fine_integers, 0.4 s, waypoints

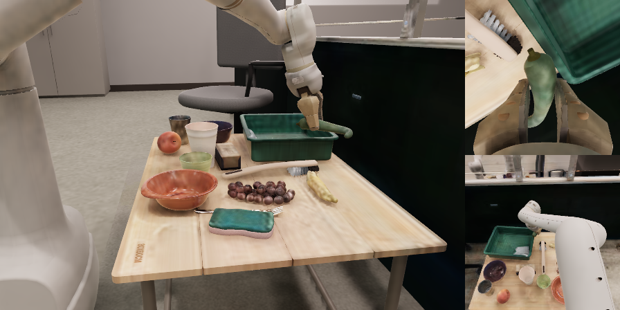R 778 -17 128, 32 -10 -94, 64 75 14, 29. Camera 350 -874 361, 20 92 -33, 98 -22 0
77836,-1699,12803,9946,26164,274,2891

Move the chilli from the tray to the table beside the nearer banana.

80191,-15169,9687,16184,22881,-968,0
